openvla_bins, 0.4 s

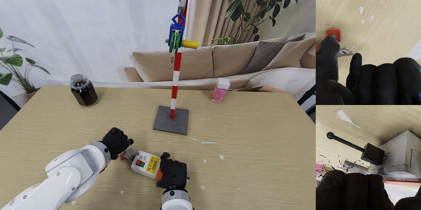R 49 261 563, -30 35 89, -33 84 -44, 80, tips -23 -88 213, -5 -198 208, -4 -128 129, 4 -129 100, 23 -132 101. L -158 179 575, -10 65 75, 34 -69 65, 33, tips -18 138 197, -5 174 189, -21 139 96, -6 135 87, 10 128 81. Camera 621, -1 -68 -74

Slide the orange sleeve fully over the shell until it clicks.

128 128 128 128 128 128 97 128 128 128 128 128 128 128 128 128 128 128 128 128 128 128 131 132 131 128 128 128 0 134 135 125 131 121 124 128 128 128 128 128 128 128 128 128
